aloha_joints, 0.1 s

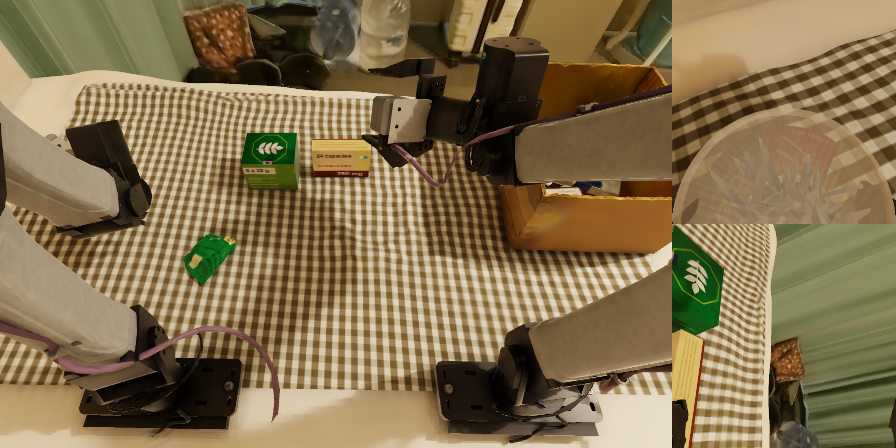R joints 9 87 35 32 -48 -78, 358 -49 191, 52 83 -22, 48 -6 87, 88. L joints 17 94 24 32 -44 -24, 280 440 69, 33 83 -45, 91 -40 -7, 62. Camera -70 -3 548, 53 2 -85, 2 -100 -1
[0.305, 1.647, 0.415, 0.555, -0.760, -0.425, 0.69, 0.150, 1.514, 0.619, 0.552, -0.833, -1.369, 0.99]

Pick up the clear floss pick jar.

[0.302, 1.556, 0.441, 0.429, -0.725, -0.425, 0.63, 0.150, 1.514, 0.619, 0.552, -0.833, -1.369, 1.00]
